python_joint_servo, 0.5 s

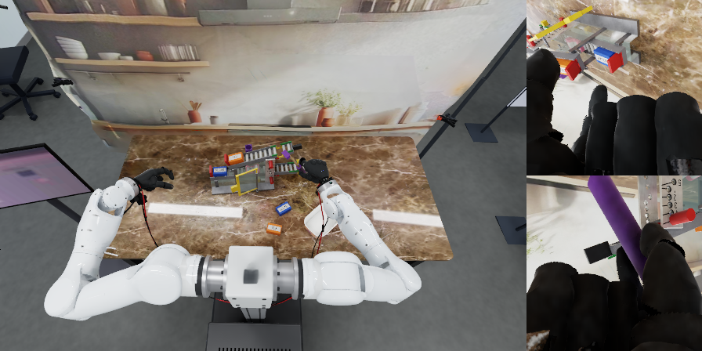R joints -85 -36 64 -108 -36 1 -12, 501 -176 250, 30 82 -49, -92 12 -37, 18, tips 13 -129 205, 18 -157 188, -24 -127 100, -12 -128 91, 9 -120 81. L joints 130 -23 -126 -106 -18 -1 -33, 398 356 270, 2 -89 -45, 88 23 -41, 45, tips -34 116 205, -20 167 199, -28 125 101, -16 123 93, 2 118 87. Camera -164 -33 1264, 53 1 -85, 3 -100 0
right.servo_j([-1.480, -0.622, 1.120, -1.878, -0.622, 0.018, -0.209])
right.gripper.move(0.018)
right.move_thumb(0.013, -0.129, 0.205)
right.move_index(0.018, -0.157, 0.188)
right.move_middle(-0.024, -0.127, 0.100)
right.move_ring(-0.012, -0.128, 0.091)
right.move_little(0.009, -0.120, 0.081)
left.servo_j([2.273, -0.408, -2.203, -1.847, -0.318, -0.016, -0.582])
left.gripper.move(0.045)
left.move_thumb(-0.034, 0.116, 0.205)
left.move_index(-0.020, 0.167, 0.199)
left.move_middle(-0.028, 0.125, 0.101)
left.move_ring(-0.016, 0.123, 0.093)
left.move_little(0.002, 0.118, 0.087)

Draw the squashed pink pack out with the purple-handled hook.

right.servo_j([-1.424, -0.633, 1.068, -1.751, -0.842, 0.088, -0.251])
right.gripper.move(0.000)
left.servo_j([2.275, -0.407, -2.207, -1.846, -0.317, -0.013, -0.584])
left.gripper.move(0.048)
left.move_little(0.002, 0.118, 0.086)
